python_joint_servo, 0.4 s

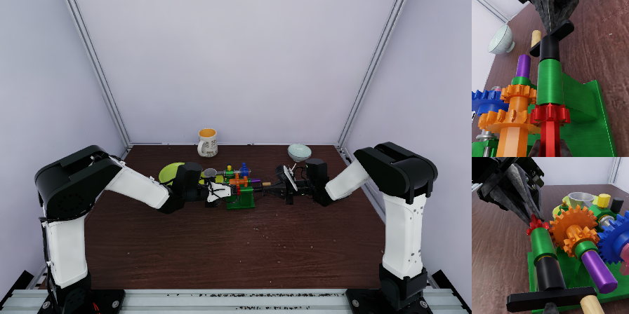R joints 21 117 46 46 -62 -22, 341 -116 88, 10 97 -20, 100 -10 0, 0. L joints -43 111 51 35 18 53, 331 21 93, 42 -81 -41, -77 -7 -64, 14. Camera -171 6 665, 77 -1 -63, 0 -100 1
right.servo_j([0.371, 2.041, 0.811, 0.808, -1.079, -0.387])
right.gripper.move(0.000)
left.servo_j([-0.759, 1.939, 0.887, 0.611, 0.315, 0.922])
left.gripper.move(0.014)

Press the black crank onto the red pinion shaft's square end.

right.servo_j([0.440, 2.052, 0.819, 0.864, -1.107, -0.364])
left.servo_j([-0.781, 1.931, 0.908, 0.651, 0.373, 0.924])
left.gripper.move(0.000)
